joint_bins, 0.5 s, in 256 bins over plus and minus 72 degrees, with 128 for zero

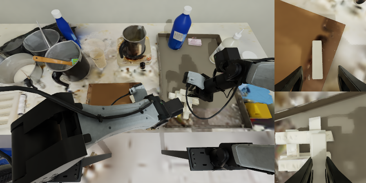R joints 0 87 46 -41 -22 -71, 266 -263 93, 15 36 -92, 93 -36 1, 21. L joints -66 126 85 -49 -40 -92, 242 -23 68, 59 23 -77, 38 -92 2, 56. Camera 53 -4 599, 42 -3 -91, -6 -100 0

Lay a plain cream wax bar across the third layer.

128 128 128 128 128 128 0 128 128 128 128 128 128 145
